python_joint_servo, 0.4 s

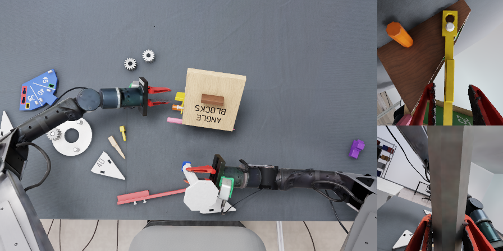R joints -11 136 -54 -52 25 -27, 239 6 211, 8 94 32, 89 -21 41, 24. L joints -14 141 -91 -48 27 -63, 475 76 109, 13 -90 -42, 83 -13 55, 32. Camera 279 0 995, 11 1 -99, -2 -100 -1
right.servo_j([-0.184, 2.370, -0.941, -0.903, 0.431, -0.470])
right.gripper.move(0.024)
left.servo_j([-0.252, 2.457, -1.581, -0.829, 0.463, -1.098])
left.gripper.move(0.032)

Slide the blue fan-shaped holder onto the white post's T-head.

right.servo_j([-0.180, 2.377, -0.970, -0.982, 0.404, -0.775])
right.gripper.move(0.000)
